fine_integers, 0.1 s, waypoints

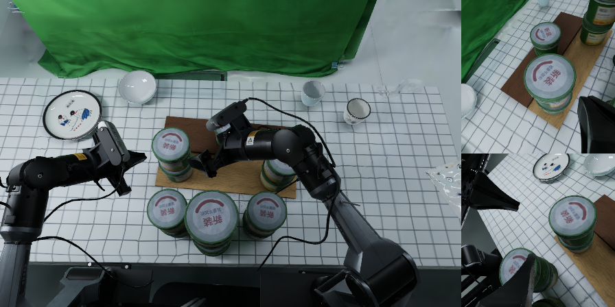R 281 19 296, 18 73 -66, 74 -54 -39, 97. L 259 173 279, 45 -57 -68, -85 -50 -14, 0. Camera 12 -29 938, 38 0 -93, 4 -100 2
28086,1876,29626,-22078,-9022,-6390,9742,25934,17271,27909,22654,-13823,10766,0

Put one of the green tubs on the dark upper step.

30345,4325,25804,-20911,-12376,-7269,9875,29050,19125,24837,23378,-12926,9862,0
